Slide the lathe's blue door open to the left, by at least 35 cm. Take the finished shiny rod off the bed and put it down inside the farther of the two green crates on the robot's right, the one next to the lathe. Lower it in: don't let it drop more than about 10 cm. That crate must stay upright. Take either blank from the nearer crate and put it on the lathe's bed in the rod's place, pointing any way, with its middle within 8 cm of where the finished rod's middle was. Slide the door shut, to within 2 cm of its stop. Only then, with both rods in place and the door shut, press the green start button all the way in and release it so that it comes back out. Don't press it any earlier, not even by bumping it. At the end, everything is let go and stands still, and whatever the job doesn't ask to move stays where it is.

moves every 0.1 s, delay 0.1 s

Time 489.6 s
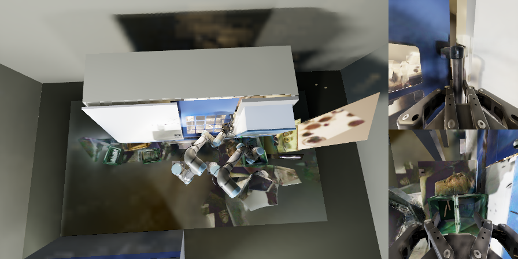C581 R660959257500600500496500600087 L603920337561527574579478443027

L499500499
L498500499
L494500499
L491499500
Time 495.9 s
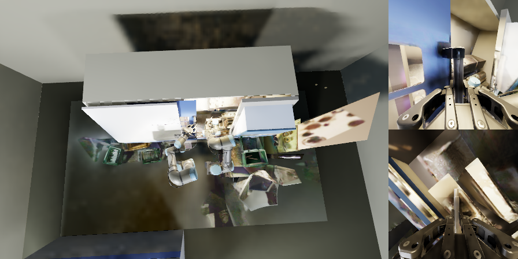C581 R563999344500600500557500582014 L503920332561527574579478443028

R500491500500500500486
R501482500
R500476500501495500490
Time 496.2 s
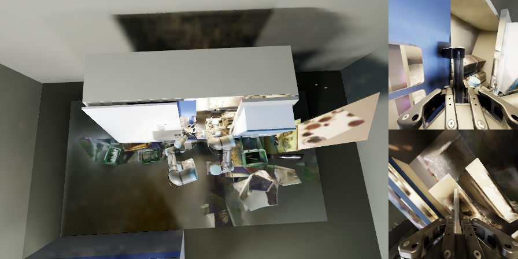C581 R563999344500600500557500582014 L503920332561527574579478443028

R500476500502490499490
R499477500503486499490
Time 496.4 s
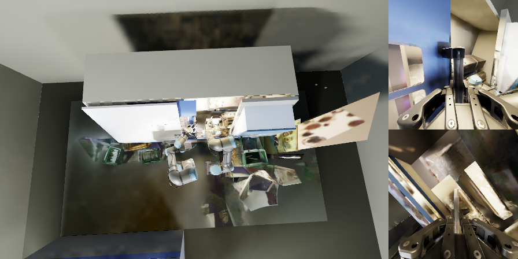C581 R563999344501600500554499584014 L503920332561527574579478443028

R499477501504485498490
R499480501504486498490
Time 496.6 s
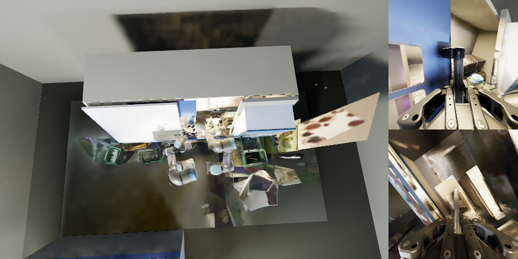C581 R563999344501600502546497589014 L503920332561527574579478443028

R499482501504487498490
R499489501502493500490
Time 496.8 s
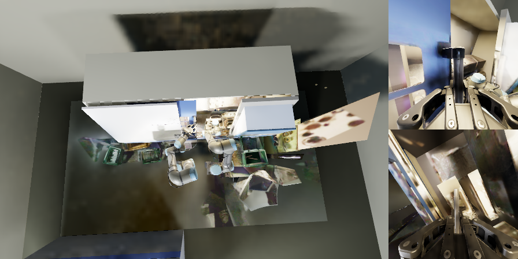C581 R563999344503600505538494592014 L503920332561527574579478443028

R499495501501497500490
hold
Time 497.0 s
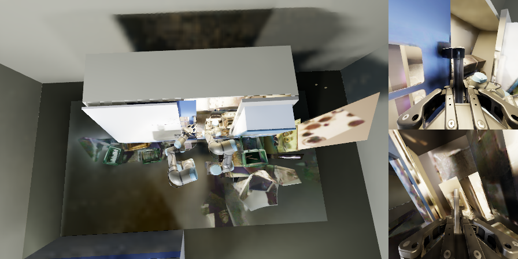C581 R562999344502600506534493594014 L503920332561527574579478443028

hold
hold
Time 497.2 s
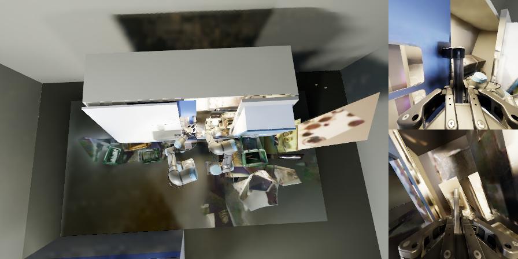C581 R562999344503600506534493594014 L503920332561527574579478443028

hold
R504496487500498500490
R509492474501496500490
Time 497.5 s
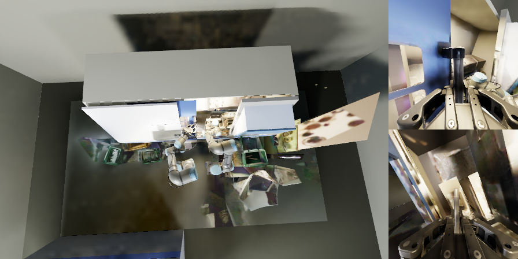C581 R563999344503600506534493594014 L503920332561527574579478443028

R517487454501492500490
R522484444502490500490
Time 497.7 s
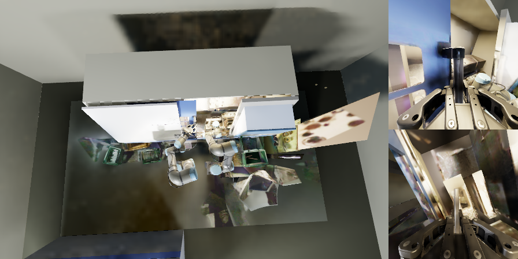C581 R564999338502600507531493595014 L503920332561527574579478443028

R525482435502489500490
R525482434503489500490
